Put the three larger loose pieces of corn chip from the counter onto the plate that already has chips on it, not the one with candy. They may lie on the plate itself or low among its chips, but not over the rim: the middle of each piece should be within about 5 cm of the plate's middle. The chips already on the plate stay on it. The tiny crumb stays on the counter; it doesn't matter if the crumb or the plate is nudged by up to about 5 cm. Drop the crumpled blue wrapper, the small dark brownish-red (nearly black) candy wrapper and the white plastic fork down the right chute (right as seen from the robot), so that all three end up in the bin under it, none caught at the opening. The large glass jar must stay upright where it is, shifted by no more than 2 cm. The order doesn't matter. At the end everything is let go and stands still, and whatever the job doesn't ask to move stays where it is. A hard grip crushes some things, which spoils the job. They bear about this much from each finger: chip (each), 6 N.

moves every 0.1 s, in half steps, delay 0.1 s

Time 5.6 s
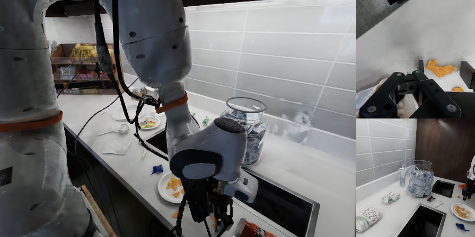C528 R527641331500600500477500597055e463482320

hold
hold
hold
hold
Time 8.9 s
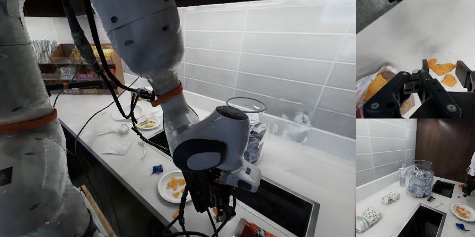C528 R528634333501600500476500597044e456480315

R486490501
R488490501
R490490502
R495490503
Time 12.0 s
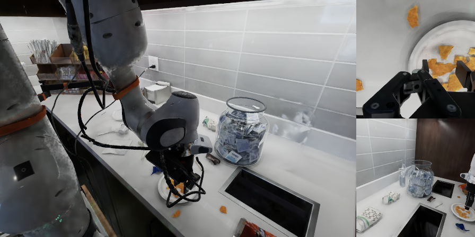C528 R501634356498600498428500569044e446477316

R494512512505492497500
R496516511505492497500
R497520513503492497500
R497520513503494497500
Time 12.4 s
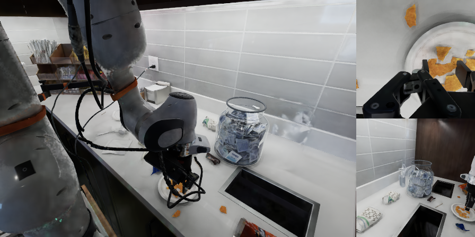C528 R500635357499600498425500567044e446477316

R499518513503496497500
R500516510
R502510510503498497510
R504508509503498497510
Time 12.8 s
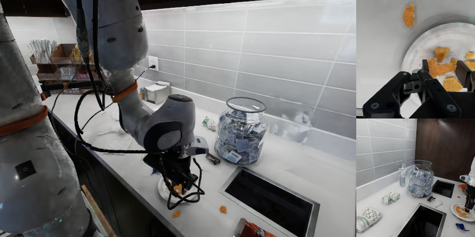C528 R499637357499600498424501565045e448478318

R504506509503498497507
R504504509
R502504508
R501504504
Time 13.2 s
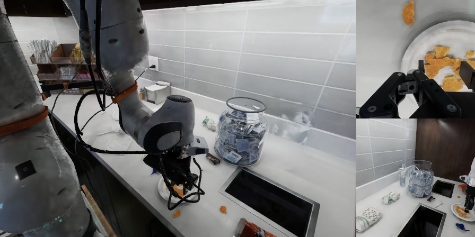C528 R499637358500600499424501565054e449478319

hold
hold
hold
hold
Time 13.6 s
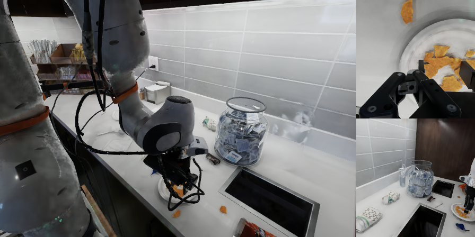C528 R499638358500600500424501565054e449478320

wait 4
R500482492
R498464484
R497464458500500502500
R490466437498498502500
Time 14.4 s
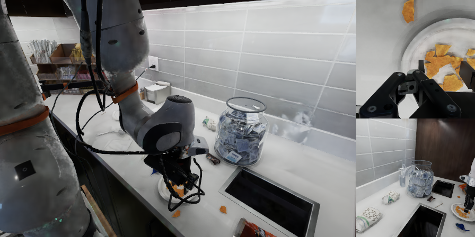C528 R500637358501600500424501565054e448478319

R488474439
R488480437497496503488
R487484443495496503488
R488486445495496503491
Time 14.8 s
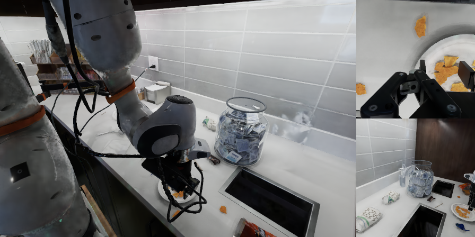C528 R500634351500600500424500565046e444477313

R491486451495496503500
R492488457497496503500
R492488463
R492488465
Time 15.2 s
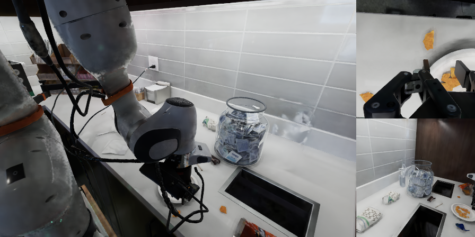C528 R499634345500600499424500565041e442476310

R493488467
R493488469495498503500
R493490469495498503500
R494490475
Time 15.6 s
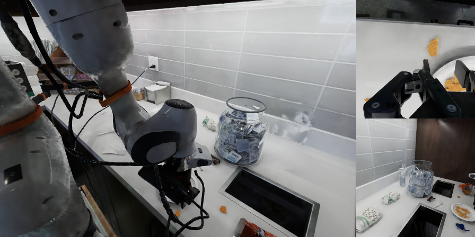C528 R499634342499600499423500564041e441476309

R494490481
R495490485
R495490487
R495492487
